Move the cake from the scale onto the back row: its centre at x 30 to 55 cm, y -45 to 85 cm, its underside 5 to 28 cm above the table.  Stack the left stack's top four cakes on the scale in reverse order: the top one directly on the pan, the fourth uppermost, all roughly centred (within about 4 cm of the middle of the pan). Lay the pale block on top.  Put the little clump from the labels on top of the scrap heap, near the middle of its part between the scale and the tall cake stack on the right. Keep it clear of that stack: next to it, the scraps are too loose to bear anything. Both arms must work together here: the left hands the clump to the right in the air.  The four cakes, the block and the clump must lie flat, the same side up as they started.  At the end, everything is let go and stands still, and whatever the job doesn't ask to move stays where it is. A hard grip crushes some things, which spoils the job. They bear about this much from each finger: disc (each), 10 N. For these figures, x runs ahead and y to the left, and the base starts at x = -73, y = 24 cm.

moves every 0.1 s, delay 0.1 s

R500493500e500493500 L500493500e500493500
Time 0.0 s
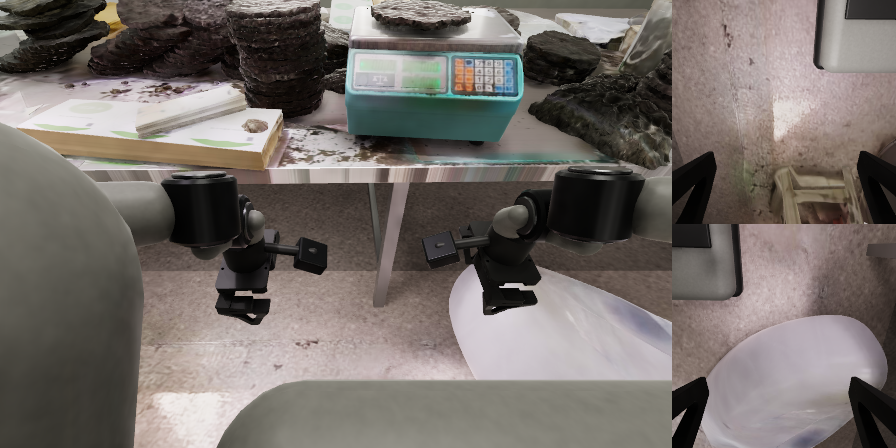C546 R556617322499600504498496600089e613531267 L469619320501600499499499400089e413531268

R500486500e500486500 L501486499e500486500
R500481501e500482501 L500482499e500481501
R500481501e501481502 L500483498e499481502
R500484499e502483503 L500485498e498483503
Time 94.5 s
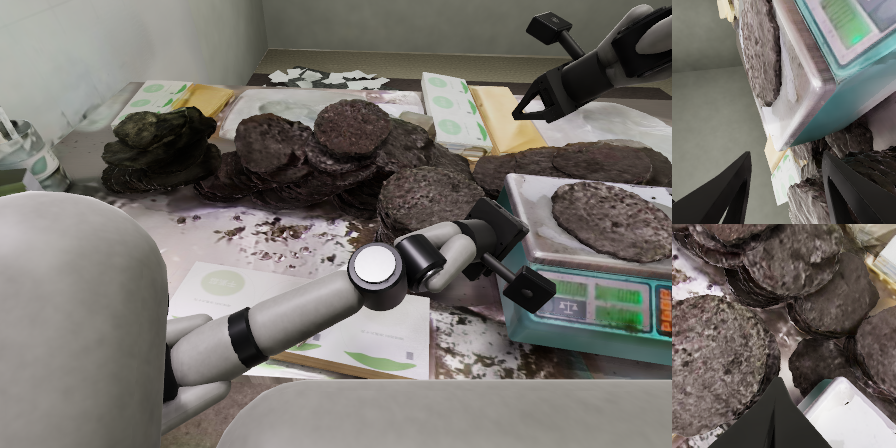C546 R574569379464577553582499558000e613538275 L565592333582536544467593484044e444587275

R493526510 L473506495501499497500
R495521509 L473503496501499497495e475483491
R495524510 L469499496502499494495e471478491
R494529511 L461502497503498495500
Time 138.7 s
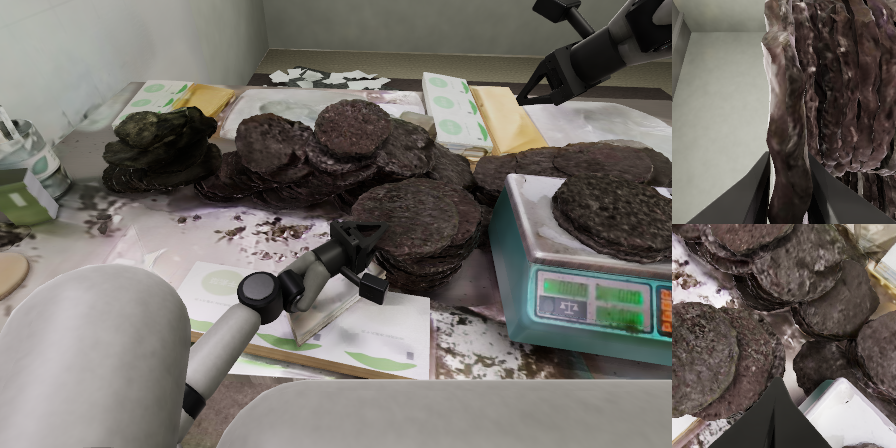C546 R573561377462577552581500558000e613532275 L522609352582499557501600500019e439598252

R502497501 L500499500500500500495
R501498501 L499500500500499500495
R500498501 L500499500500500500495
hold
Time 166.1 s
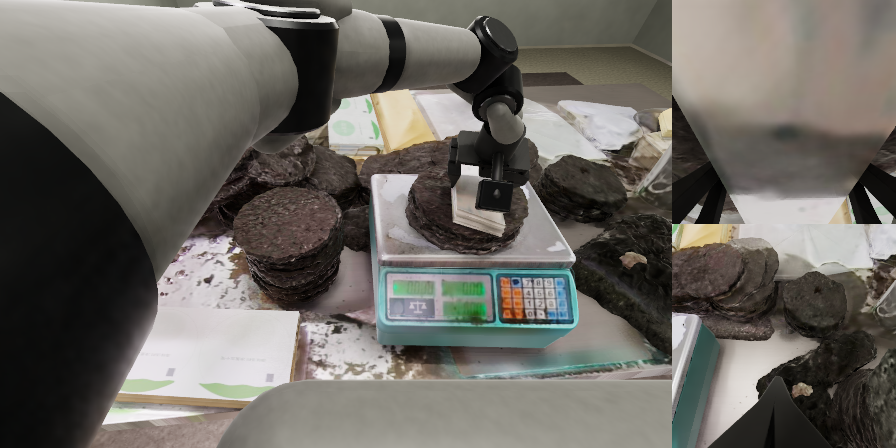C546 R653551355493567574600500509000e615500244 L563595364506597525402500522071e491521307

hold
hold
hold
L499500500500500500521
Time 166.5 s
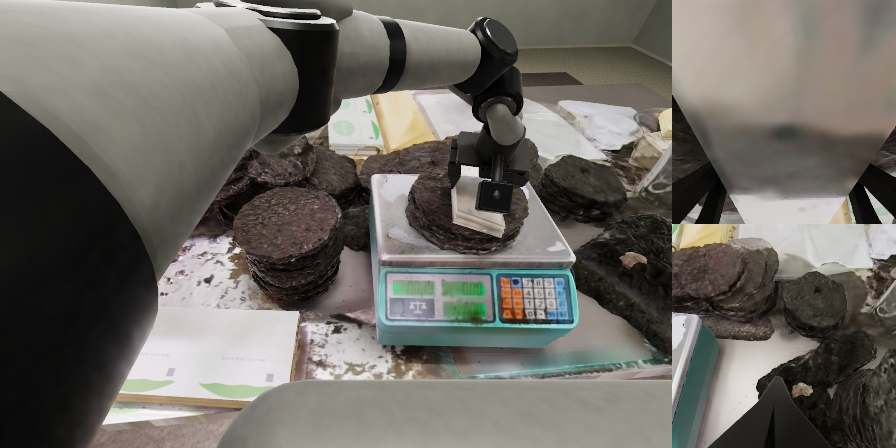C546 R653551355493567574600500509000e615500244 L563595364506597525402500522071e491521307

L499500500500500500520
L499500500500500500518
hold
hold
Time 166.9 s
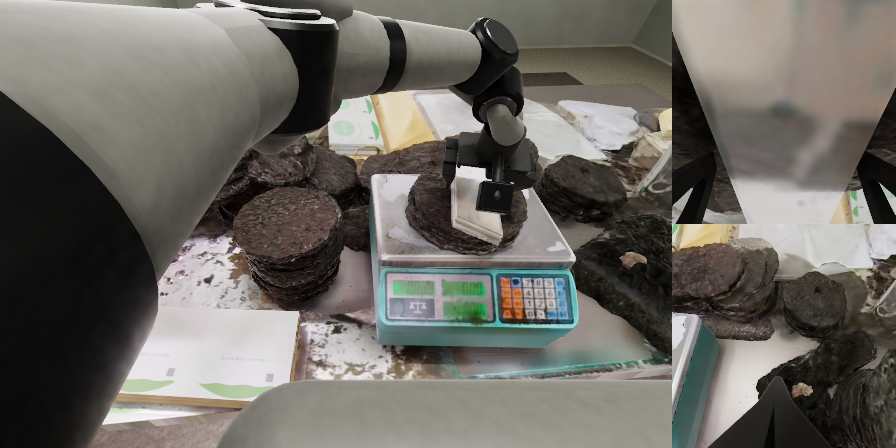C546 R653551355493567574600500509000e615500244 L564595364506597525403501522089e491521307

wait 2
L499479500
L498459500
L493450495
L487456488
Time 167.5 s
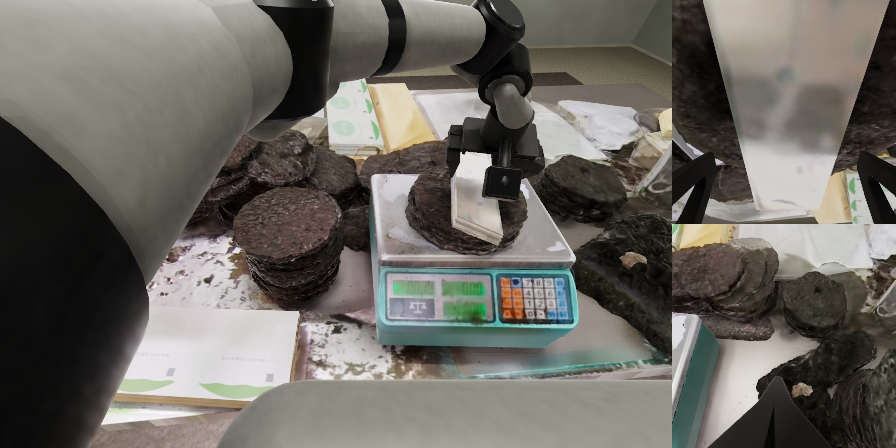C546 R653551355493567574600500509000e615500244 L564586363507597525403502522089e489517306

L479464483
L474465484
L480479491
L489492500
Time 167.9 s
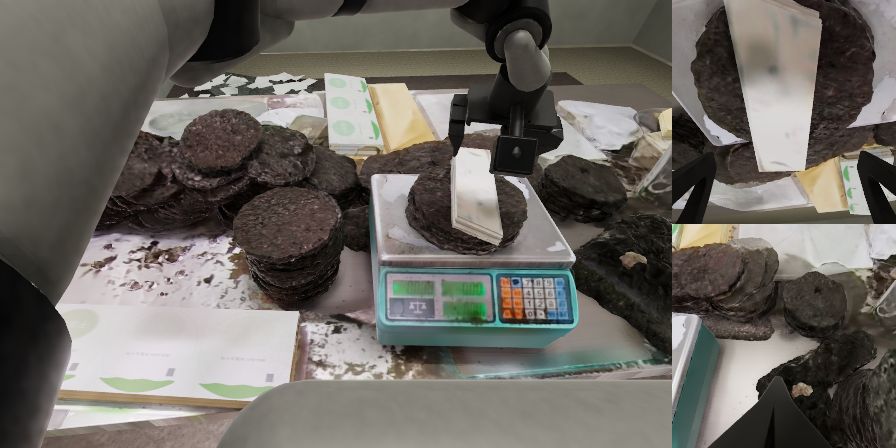C546 R653551355493567574600500509000e615500244 L558572356508596525403502524089e481507303

L495501502
L497502501
L497502501
L497501500
L498501500
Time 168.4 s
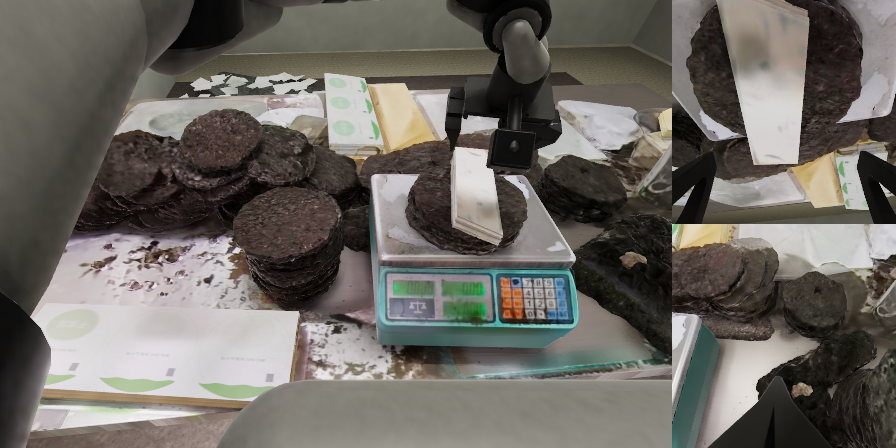C546 R653551355493567574600500509000e615500244 L557571356507596526403501523089e479506302

hold
hold
hold
hold
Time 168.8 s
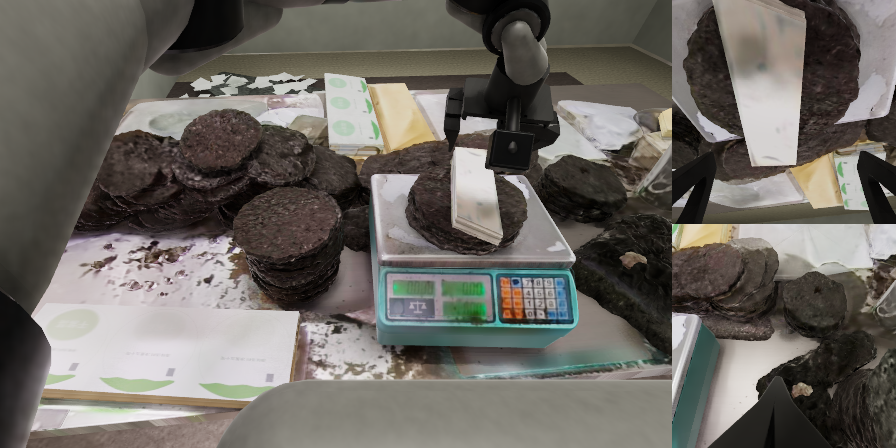C546 R653551355493567574600500509000e615500244 L557571356507596526403501523089e479506302

hold
hold
hold
hold
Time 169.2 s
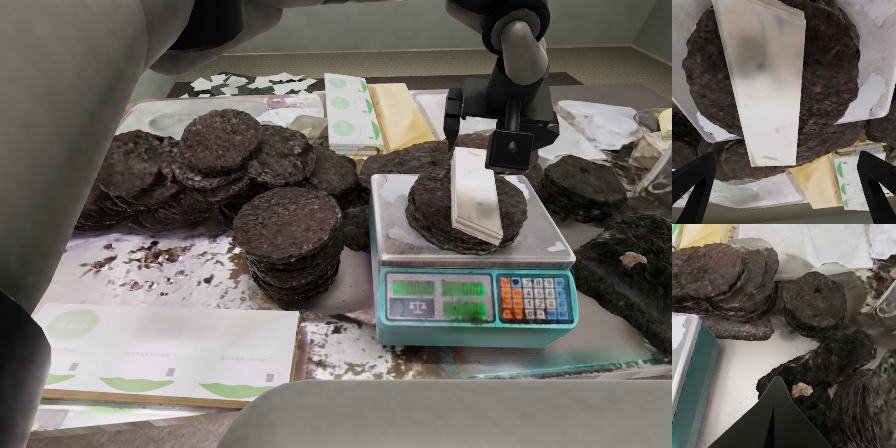C546 R653551355493567574600500509000e615500244 L557571356507596526403501523089e479506302

hold
hold
hold
hold
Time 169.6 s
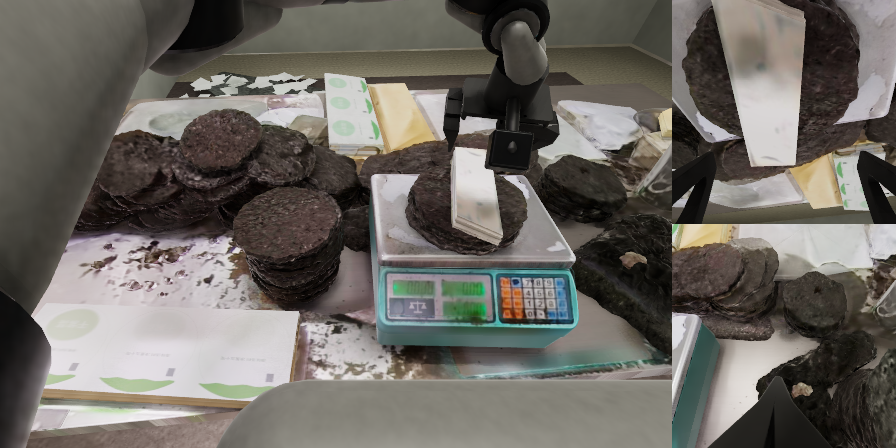C546 R653551355493567574600500509000e615500244 L557571356507596526403501523089e479506302

done
